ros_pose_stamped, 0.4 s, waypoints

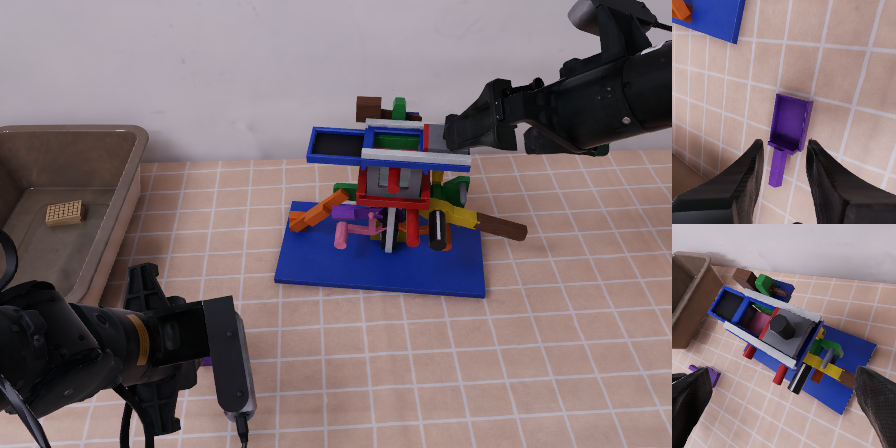R 417 -125 224, 47 57 -67, 41 -81 -41, 99. L 303 175 65, 51 -11 -85, -85 -19 -49, 30. Camera 14 18 543, 68 2 -73, -1 -100 -3
right_pose: {position: {x: 0.4168, y: -0.1248, z: 0.2242}, orientation: {x: -0.905, y: -0.136, z: -0.298, w: 0.272}}
right_gripper: {position: 0.0993}
left_pose: {position: {x: 0.3028, y: 0.1754, z: 0.0652}, orientation: {x: -0.732, y: 0.624, z: -0.242, w: 0.128}}
left_gripper: {position: 0.0304}

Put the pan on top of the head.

right_pose: {position: {x: 0.4149, y: -0.1249, z: 0.2235}, orientation: {x: -0.905, y: -0.136, z: -0.295, w: 0.274}}
right_gripper: {position: 0.1003}
left_pose: {position: {x: 0.3000, y: 0.2201, z: 0.0670}, orientation: {x: -0.698, y: 0.667, z: -0.176, w: 0.190}}
left_gripper: {position: 0.0295}
